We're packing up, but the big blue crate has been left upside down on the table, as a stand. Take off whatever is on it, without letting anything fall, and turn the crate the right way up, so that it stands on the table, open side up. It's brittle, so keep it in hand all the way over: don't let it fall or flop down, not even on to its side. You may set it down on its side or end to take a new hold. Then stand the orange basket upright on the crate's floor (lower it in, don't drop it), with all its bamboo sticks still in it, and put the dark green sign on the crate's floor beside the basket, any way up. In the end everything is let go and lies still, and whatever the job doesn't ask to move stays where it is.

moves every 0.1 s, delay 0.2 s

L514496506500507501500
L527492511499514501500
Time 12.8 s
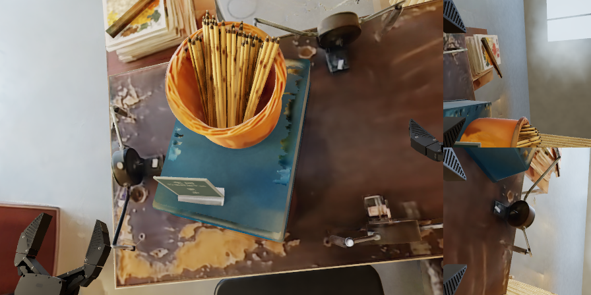C572 R567673305468559575592501538108e577665184 L400639257510524597599503489108e421659126

L525492511499512501500
R486493502500495499500 L520493510500510501500e470492510
R473487505500490498500 L522494510499512501500e468490511
R464481507500486498500 L521496510498513501500
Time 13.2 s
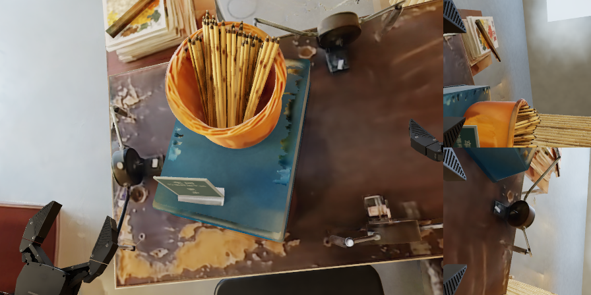C572 R566673305468559574592501539108e578665185 L409636261524525594596504474108e413658130

R476488504500491498500 L513497506499508500500
R478488504501492498500 L512497506499508500491
R470487504500489498500 L517497508499511501491
R464481505501486498500 L519495510499513501492
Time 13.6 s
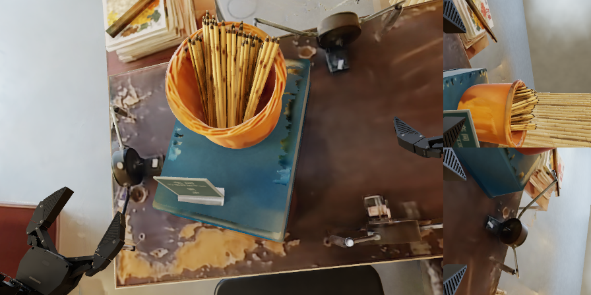C572 R556668307460560569586499551108e583663192 L416635264538527589591504460108e402656135

R478488504500492498500 L512497506499508500500
R479490503500492498494 L509497506499507500493
R471486503500489498494 L513498506498511500494
R465482504501486498495 L515497508497513501495
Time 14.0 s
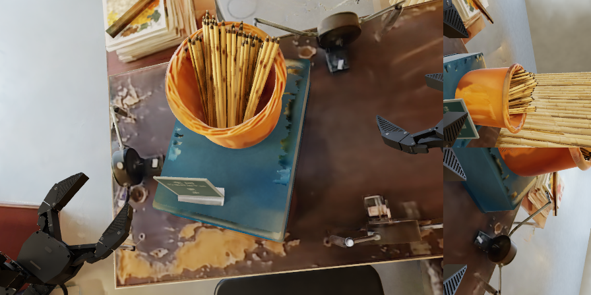C572 R546662308452560564578497562108e586660199 L422633267550528582585504447099e394653142

R478489503501492499500 L508498506498507500500
R479489502500492499494 L507499505498507500493
R472485501500489498494 L509501504497511500494
R467480502501487498495 L510499506497513501495
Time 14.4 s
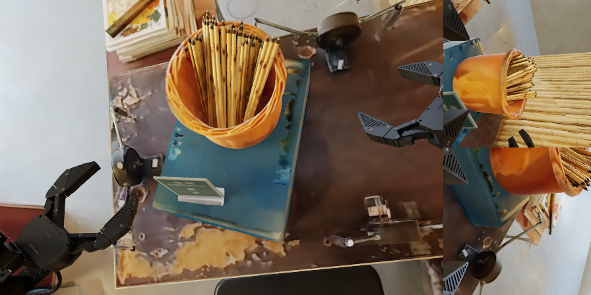C572 R536657309444561557569495573102e588656207 L426633269560531573577502436093e387649149

R467480501501487498491 L507501506496512501491
R468480500501486498492 L505502505495512501492
R468479500501486498494 L503503505495512501494
R469479499501487498489 L501504504495512501490
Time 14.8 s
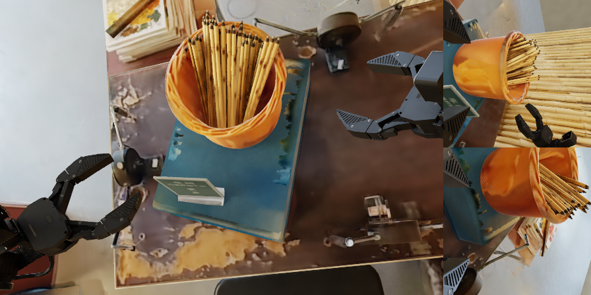C572 R524650308437562547555493583094e590650216 L430633271572535560564499423085e380642156

R469477497501487499491 L499505503494511501492
R470477496501487499493 L498506503494511502493
R473476493501487500487 L498505502495511502489
R474475490501487500489 L498505502495511503491
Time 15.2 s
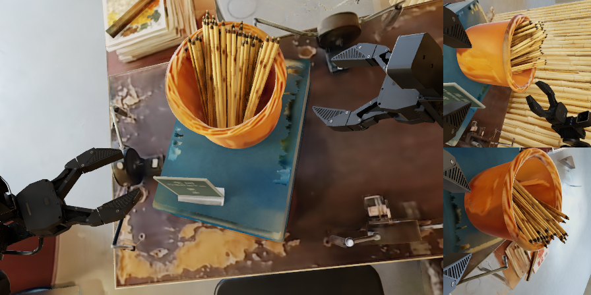C572 R511641307430562535538492592084e589643226 L431635271581540543550493414076e374634165

R475475490501487500492 L499506502495511503494
R484484494501492500500 L499503502497507502500
R483486492500493499487 L500503501497507502495
R476485486498489499487 L501503499497510503495
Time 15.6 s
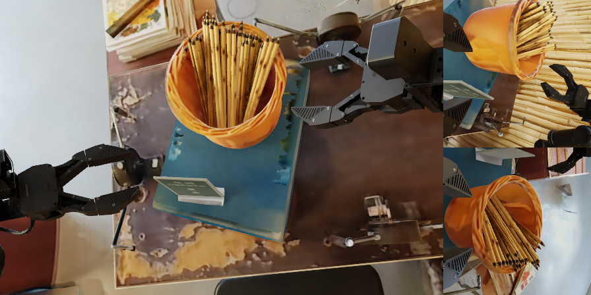C572 R502631303424561523522491597073e587636234 L431637271585545527536488408067e371627174

R470480484498486499490 L502504500497512503500
R469484485498487498495 L504503500498512503500
R468489484498488497500 L506503500498512503500
R470492485497488496500 L506502499498512502500
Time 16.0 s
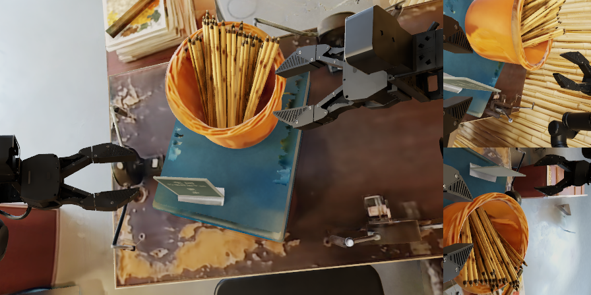C572 R493625297423562510507493599061e584630239 L431639270586549512522485404063e372626181

R480496491498492497500e493483512 L504501500499507501500
R484500494499495497500 L503500500500505501500e500491508
R486503493499495496500 L504501498500506501500e499490508
R484504492498495496500 L503502499500506502500
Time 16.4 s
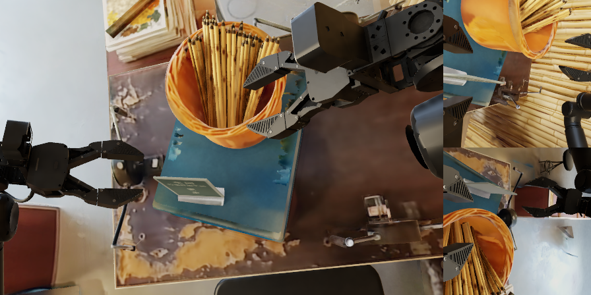C572 R483622292424565498494496600059e579623245 L433640270586552499509483402062e374626189

R486503494498496497500 L503501499500505501500
R489503495499497498500 L503500500500504501500
R492503496499497498500 L502501500e498492504
R493503496499497498500 L502500500500502500500e497490502
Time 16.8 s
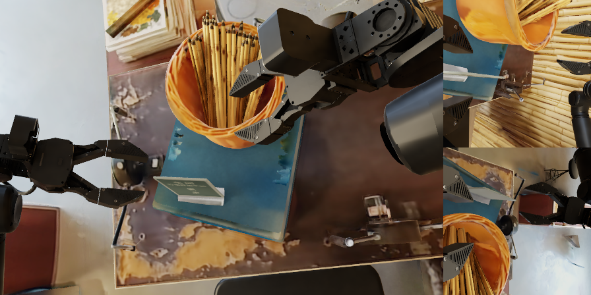C572 R478623289427568493488498599059e575620248 L434640269584553493502483402062e374624192

R493502497499498498500 L500501499500502501500
R492502496499498498500 L501501499500503501500
R492503496499498498500 L501500499500503501500
R495503497e501493502
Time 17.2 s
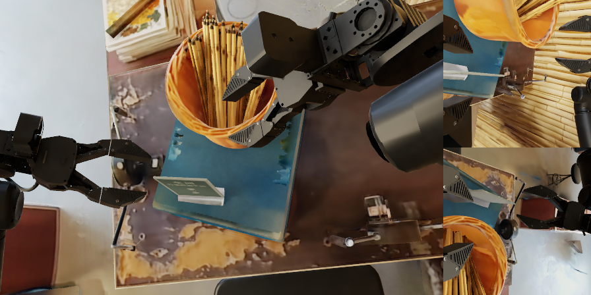C572 R475623288429570490485499599059e574618249 L435640268584554490499483402062e374622193

R498502499e503495501 Le498493501
R501501501 Le497493500
hold
hold
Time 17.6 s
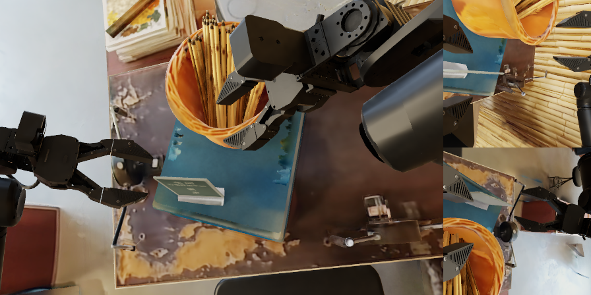C572 R474624287430570488484500599059e573616250 L436640268583554488497482402062e374621194

hold
hold
hold
hold
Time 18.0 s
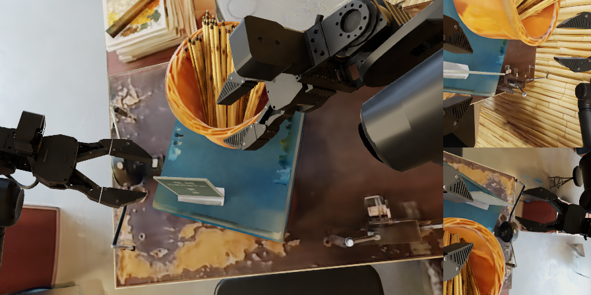C572 R474624287430571488483500599059e573616250 L435640268583554488497482402062e374620194

hold
hold
R498515500 L510510498
R495530500 L520520497500501500500
R496526498 L517517494
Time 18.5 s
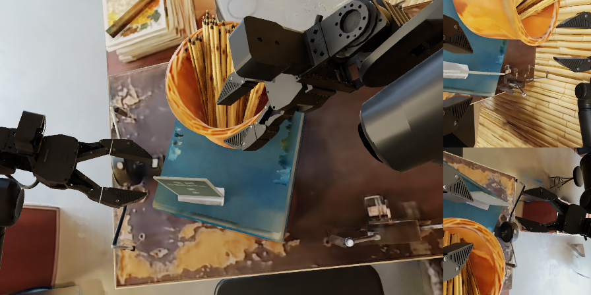C572 R474625287430571488484500599059e573617250 L436641269583554489498483401062e374620194

R495526497500499500500 L518517494
R493528498 L520519495
R495524497 L516515494
R496519497 L514513495499502499500
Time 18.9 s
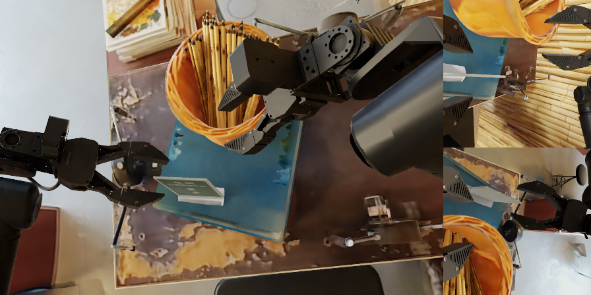C572 R472635287430571489483499599059e573623247 L443647268583554488497483401062e375623194

R496518499 L514513497
R497515497 L511511496e500499501
R498507498499499500460 L505505497500501500460e498496500
R498501500500499500460 L500501499501501501460
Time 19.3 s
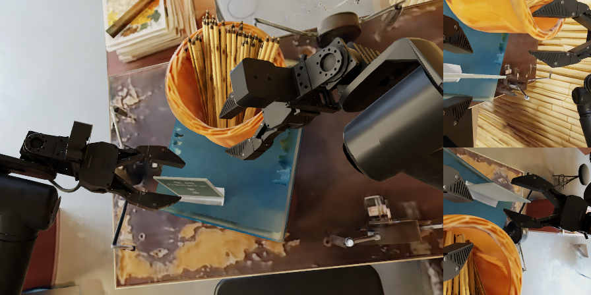C572 R471643287430571488483500599059e573627245 L448652267584553487496482402062e376625194

R499500500500500500460 L501500500500501500460
R499500499500500500468 L501500499500500500464
R499500497500500500477 L501500499500500500475
R499500498500499500477 L500500499500500500487
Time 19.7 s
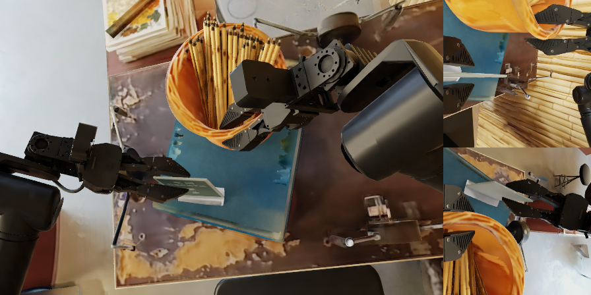C572 R470644287431571488483499599024e573628245 L449653267583554487495483402019e376624194

R499500498500499500477
hold
hold
R499492499504500501490 L500492500
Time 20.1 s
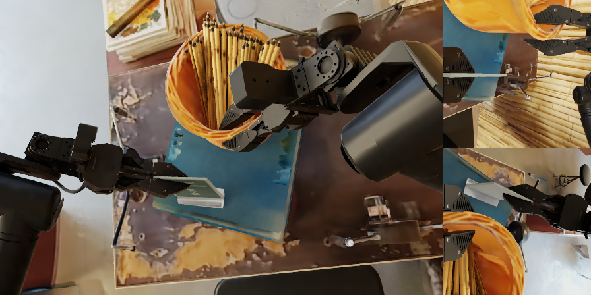C572 R470644287431571488483499598024e573628245 L449653266583554487495483402004e375624194

R499484500508500502490 L500484500
R500478502511500502490 L500478501
R502474505512501502490 L500477501
R502479507509501502490 L501485500
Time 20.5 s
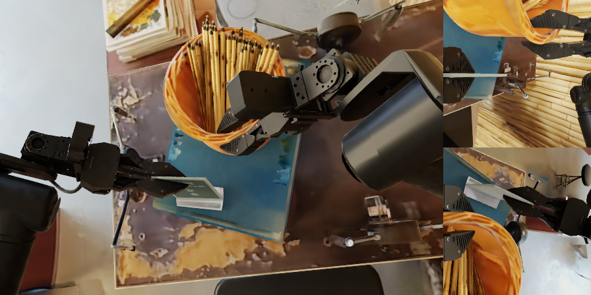C572 R470642285430571491481495598023e574628245 L449650266583554486495482402004e375623194

R502484509505501502490 L501493500
R502488509503502502490
R502488509503502502490
R502488509504502502490
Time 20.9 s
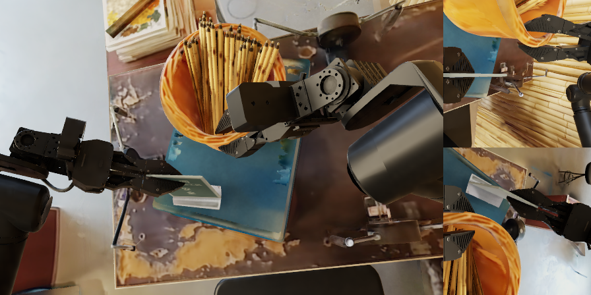C572 R470639284430571495481489597023e575627245 L449646266583554487495482402004e375622195

R501489508504501502490
R501492506
R501496503
R501497503
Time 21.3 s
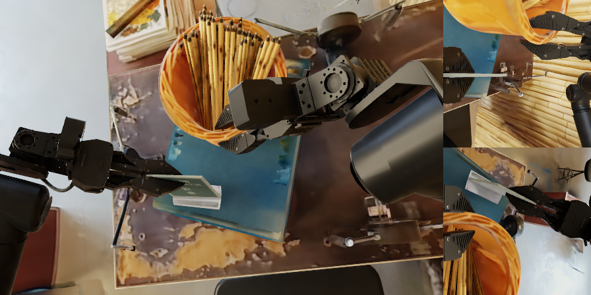C572 R470637286429570497482486597023e576627245 L449645266583554487495483402004e375622195

R500498502
hold
R512498505500504500490 L491500511500496500497
R525497509500507500490 L482499521500492500497
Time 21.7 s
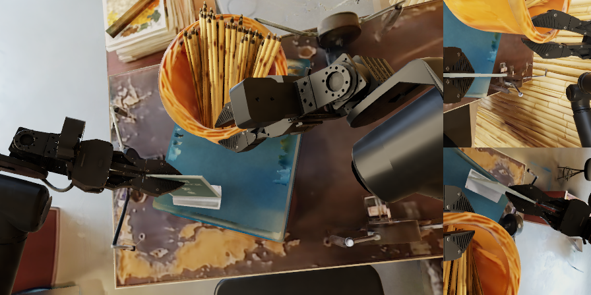C572 R470636286429570498482485597023e576627244 L449645266583554487495483402004e375622195

R533497512500509500490 L476499528500488500497
R533498510499509500490 L475498530500488501497
R530498508499508500490 L478498527500489501497
R531498510500508500490 L479497528500489500497
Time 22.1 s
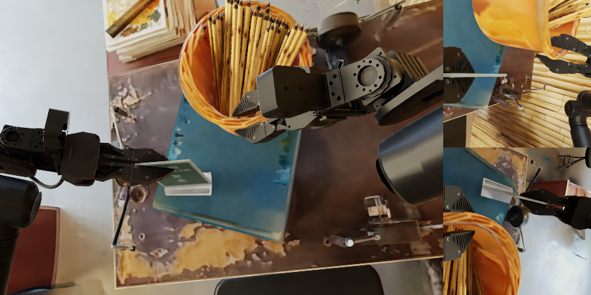C572 R479635291429570505492485598023e581627242 L442645274584554496506483402004e375621195

R532498511500508500490 L478497529500489499497
R532499511499509500490 L478497530500489500497
R532499511499509500490 L478497530500488500497
R533499511500508500490 L478496530500488500497
